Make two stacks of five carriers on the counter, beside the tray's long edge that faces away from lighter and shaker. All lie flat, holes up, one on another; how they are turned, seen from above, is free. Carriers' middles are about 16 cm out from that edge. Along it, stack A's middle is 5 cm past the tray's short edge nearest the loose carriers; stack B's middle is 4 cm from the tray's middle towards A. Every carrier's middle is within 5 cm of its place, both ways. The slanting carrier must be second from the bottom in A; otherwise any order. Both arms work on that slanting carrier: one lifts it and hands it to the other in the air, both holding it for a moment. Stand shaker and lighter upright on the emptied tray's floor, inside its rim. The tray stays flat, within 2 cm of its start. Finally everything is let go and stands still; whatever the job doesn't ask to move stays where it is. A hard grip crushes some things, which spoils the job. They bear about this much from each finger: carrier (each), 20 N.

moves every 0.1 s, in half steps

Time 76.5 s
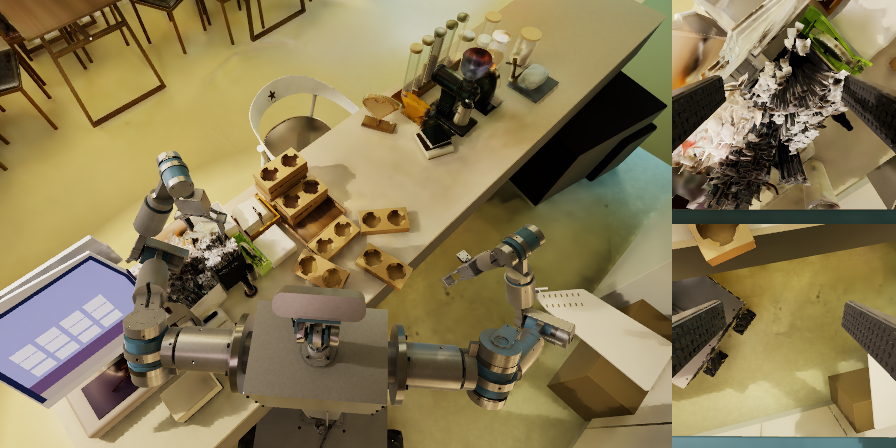C561 R601795368497596527584488552093e640772323 L401782397500600500600500491092e367753366

R500500500500500500460 L500500500500500500460
R500502502500500500460 L498498500500500500460
R500502502500500500460 L498498500500498500460
R500500500500500500478 L500500500500498500478
R498500500500500500494 L500500502500500500495
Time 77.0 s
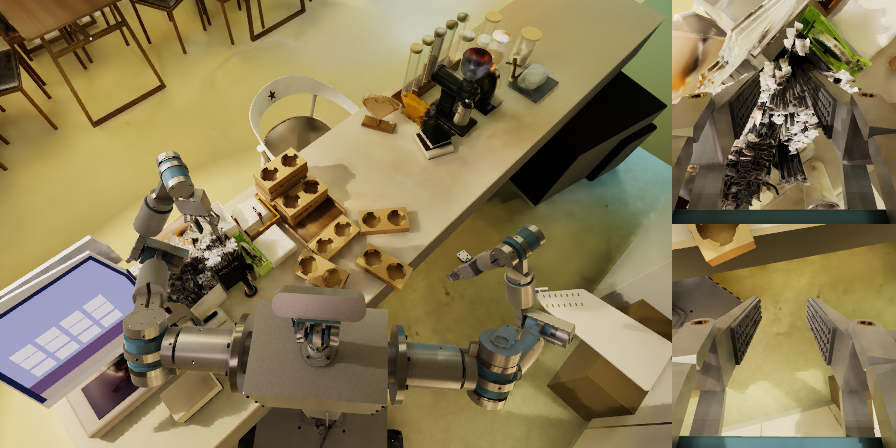C561 R601795368497596527585488552040e640772323 L401782397500600500600500490040e367753366

hold
hold
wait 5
R494502502500496502500e500502498
R478510508498490506500e497508492
R459520513499482512500e493518484
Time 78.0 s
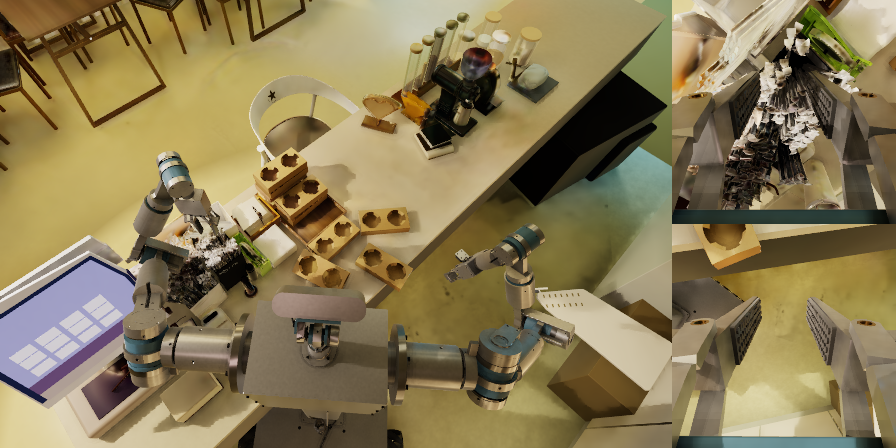C561 R598797369493596526582491557040e639773321 L401782397500600500600500490040e367753366

R439528518499476520500e490528473
R425532521500472526500e487534465
R416534526504470530500e485538459
R412536530508470533500e482542449
R414536534511472535500e482542445
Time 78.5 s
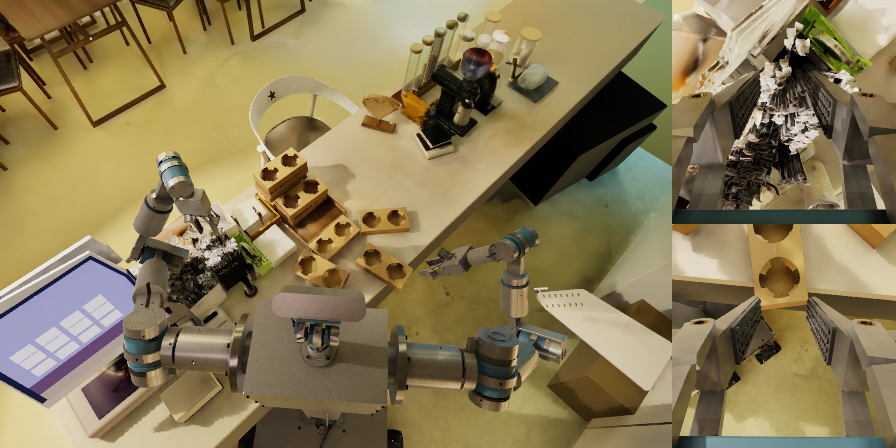C561 R577805377461589524563506578040e636782311 L401782397500600500600500490040e367753366

R423536538513478535500e480538441
R435538543516484533500e479536437
R449540544518490531500e479534433
R467544544518496527500e479528435
R483546541518502521500e481524437
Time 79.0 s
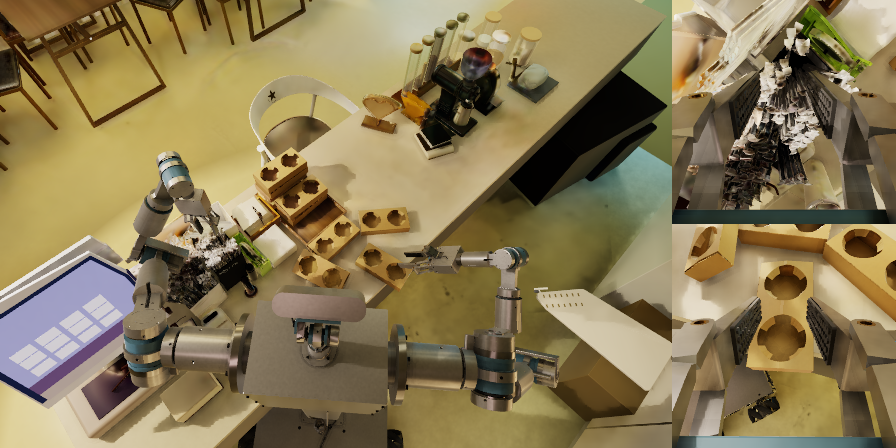C561 R564814388437571531550508586040e631791296 L401782397500600500600500490040e367753366

R499548536517504515500e482518439
R508548531515506511500e484514445
R514544525513508507500e487510455
R513534515508508505500e491506465
R509522507504504504500e494504478
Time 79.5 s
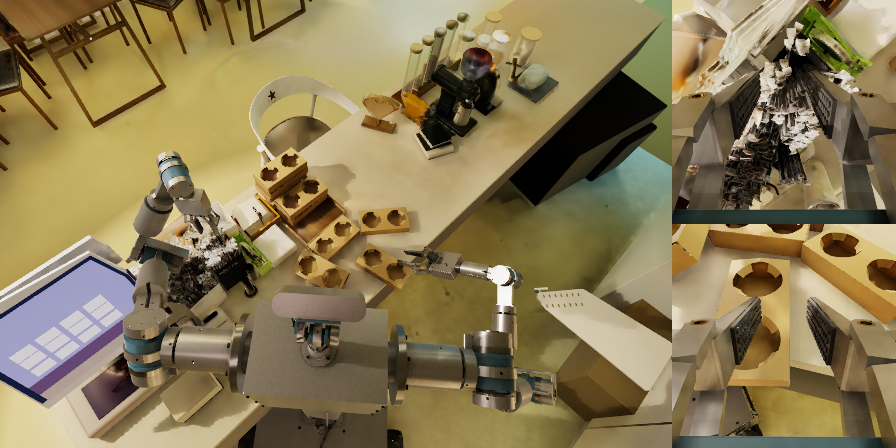C561 R566826396433560543554501584040e627794283 L401782397500600500600500490040e367753366

R504508504e498502494
hold
hold
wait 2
R498512500
R498524500500502498500
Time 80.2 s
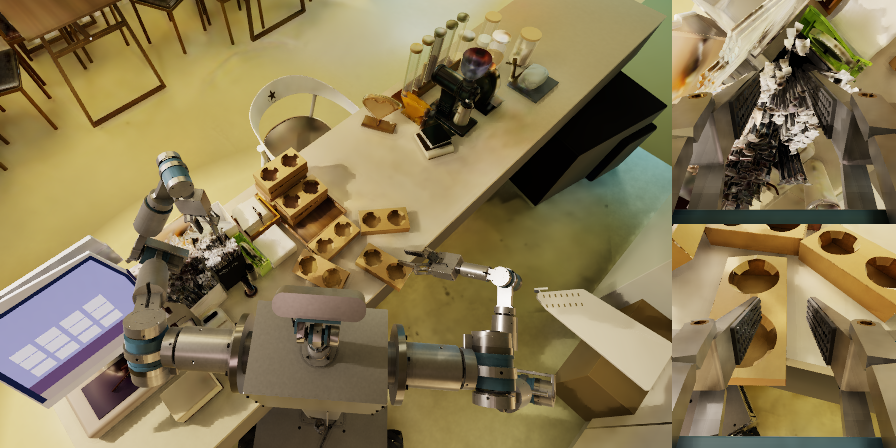C561 R566827396433560544555500584040e626795282 L401782397500600500600500490040e367753366

R498528500
R498530498
R500530500
R500520500500502500500
R496520500
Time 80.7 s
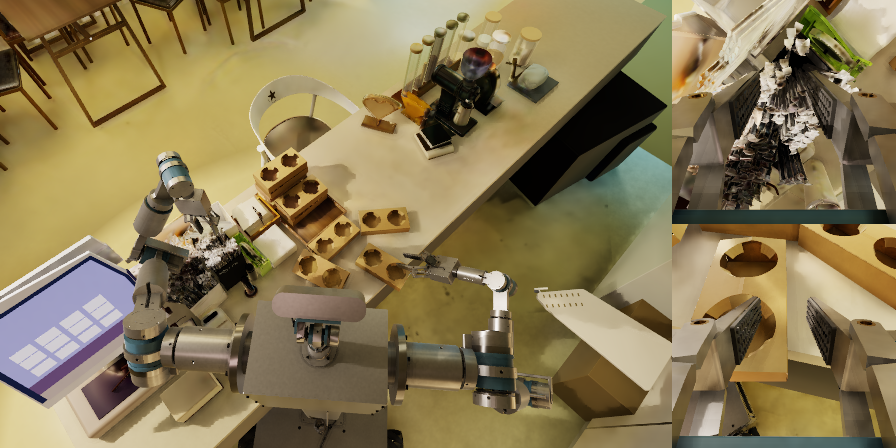C561 R566834397434560545556500583040e625796280 L401782397500600500600500490040e367753366

R496526500
R494528502
R496526502
R498514502498500500495
R500504500498500500495
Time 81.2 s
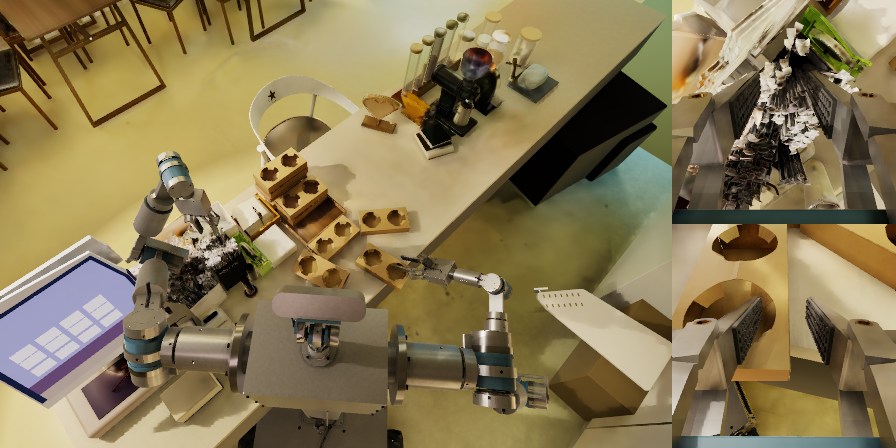C561 R565839397434560545556500583037e623797279 L401782397500600500600500490040e367753366

R500502500500500500492
R500500500500500500492
R500500500500500500492
R500500500500500500492
R500500500500500500492
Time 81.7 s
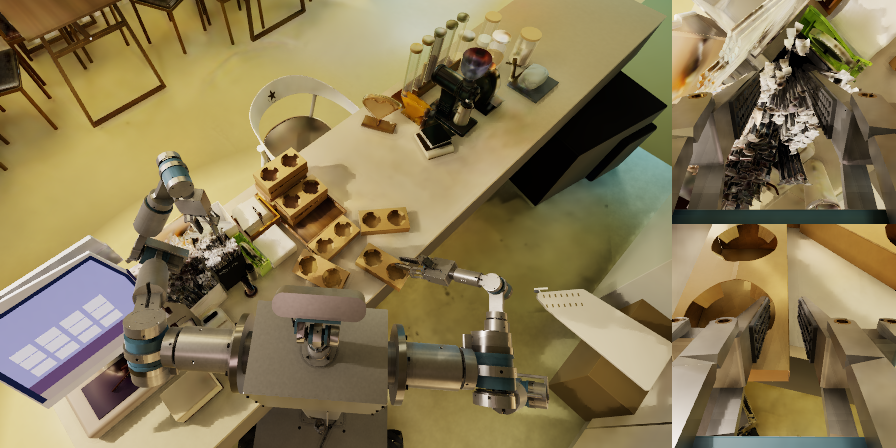C561 R565839397434560545556500583023e623797280 L401782397500600500600500490040e367753366

R500500500500500500492
R500500500500500500492
R500500500500500500492
R500500500500500500493
R500500500500500500495
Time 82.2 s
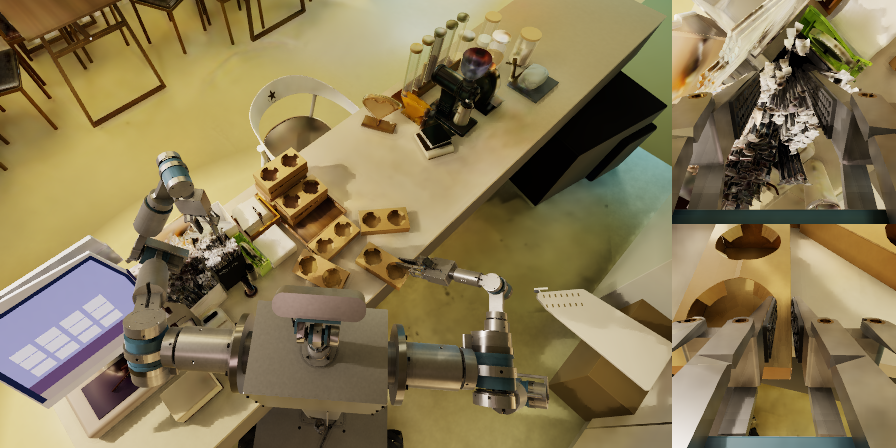C561 R565839397434560545556500583012e623797280 L401782397500600500600500490040e367753366

hold
hold
R500488500500500500506
R500476500
R500472500
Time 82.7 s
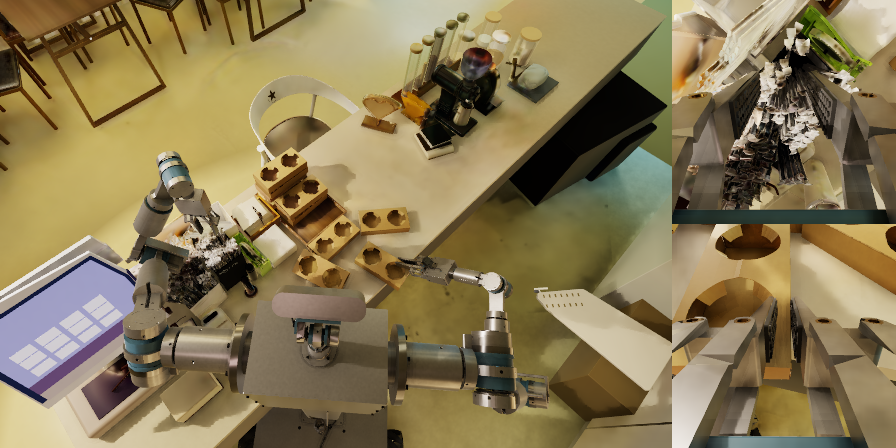C561 R564837397433560544556501583011e623796280 L401782397500600500600500490040e367753366

R500472500
R500476500
R500476500
R500472500
R500472500
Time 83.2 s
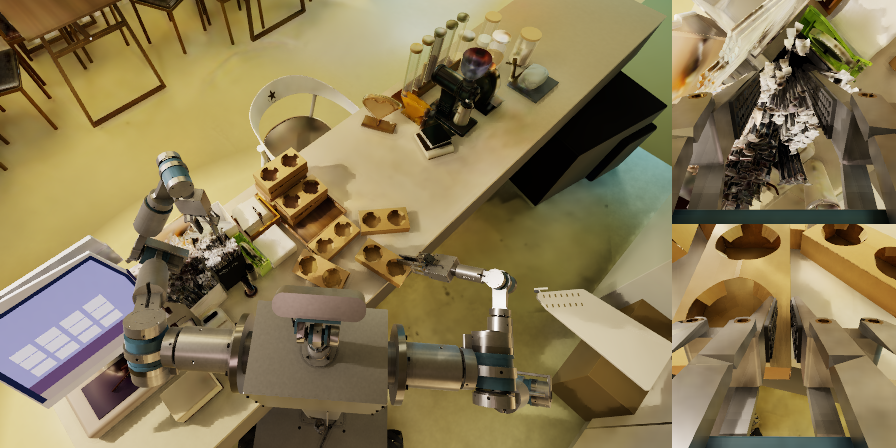C561 R564830396433560544556501583011e625796281 L401782397500600500600500490040e367753366

R500472502
R502476502
R502486500
hold
hold
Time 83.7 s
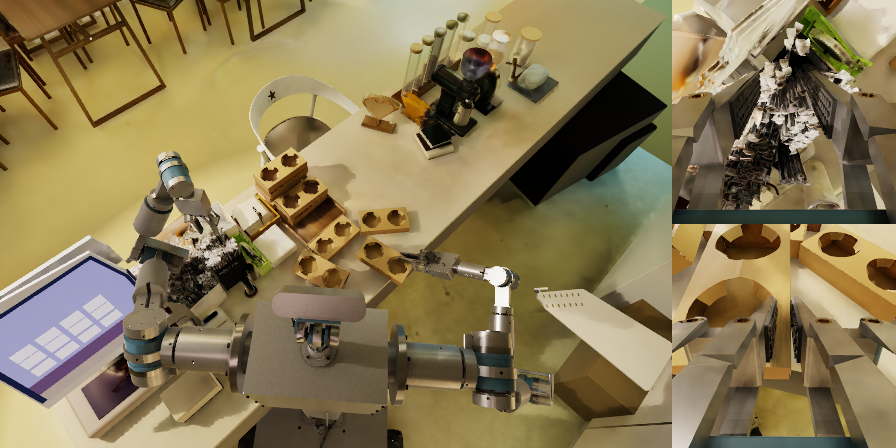C561 R564826397434560544556501583011e626795284 L401782397500600500600500490040e367753366

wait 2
R501500512498504500500e497502508
R503498544496510502500e490504533
R508492582492520503500e483504565
R508480614488528503500e475500592
R508466634488532503500e470492610
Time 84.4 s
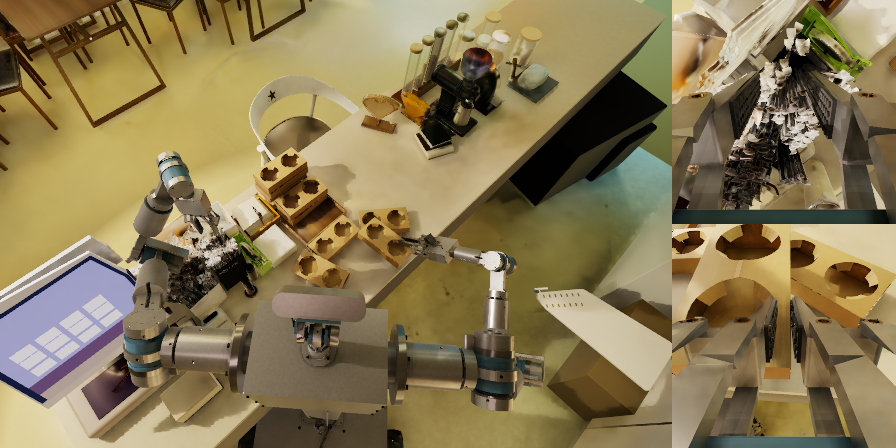C561 R567823416441563551570509571011e622795297 L401782397500600500600500490040e367753366

R506456638488536505500e468482615
R505446632490534505500e470474610
R504444618494530502500e473468600
R503450592496524502500e478470578
R500466554498512500500e485480547
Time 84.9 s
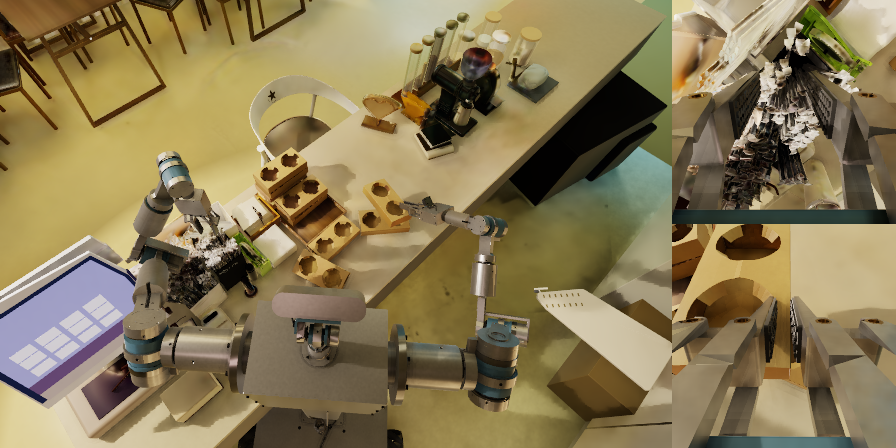C561 R568811445453565560586517548011e616789321 L401782397500600500600500490040e367753366

R499484520e493490521
R500496504
hold
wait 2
R495506510500504502500e494502502
R484522535498510502500e479500514
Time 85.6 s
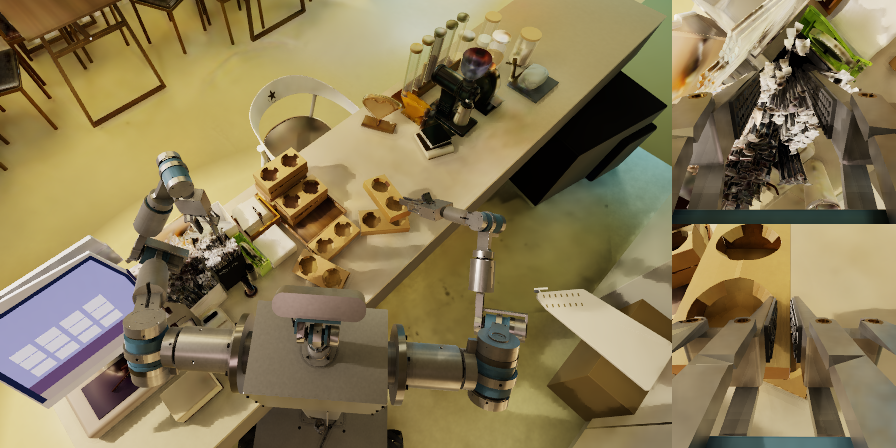C561 R567812448455565561587517546011e613788325 L401782397500600500600500490040e367753366

R471540566496516502500e460496529
R456554589498522502500e443492540
R441564598500524498500e431488545
R429566599504522494500e421482550
R421558594507518489500e417476548
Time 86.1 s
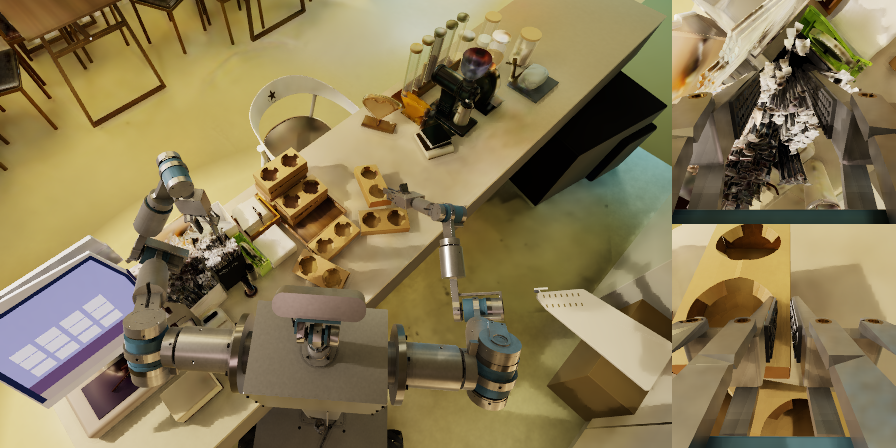C561 R554828472470566569595516526011e597785335 L401782397500600500600500490040e367753366

R416546580511514485500e419472544
R419528568515508483500e424472536
R426514551515502485500e436474529
R440504536513500489500e451478520
R463500521510498493500e471488510
